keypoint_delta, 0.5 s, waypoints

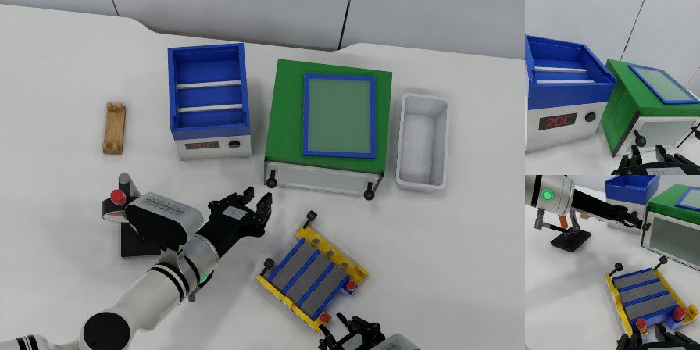R 104 957 89, -39 71 58, 83 0 55, 23. L -9 930 272, 53 50 68, 85 -35 -40, 24. Camera 1025, 0 95 32, 100 0 0

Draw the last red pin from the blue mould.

R490518517503500503495499498 L500500500
